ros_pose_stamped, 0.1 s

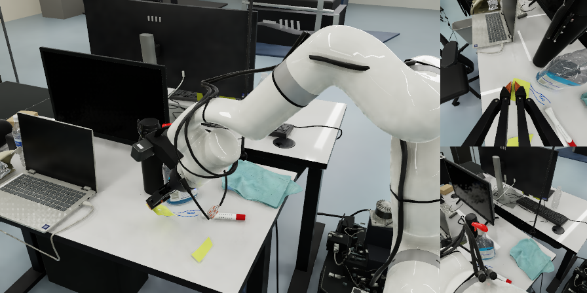R 688 -14 86, 66 -11 -74, -16 -99 0, 9. Camera 62 712 803, 43 -76 -49, -87 -49 0
pose: {position: {x: 0.6878, y: -0.0137, z: 0.0857}, orientation: {x: 0.931, y: -0.076, z: 0.356, w: 0.029}}
gripper: {position: 0.0086}

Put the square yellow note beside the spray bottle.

pose: {position: {x: 0.6976, y: 0.0074, z: 0.0617}, orientation: {x: 0.931, y: -0.075, z: 0.356, w: 0.028}}
gripper: {position: 0.0000}
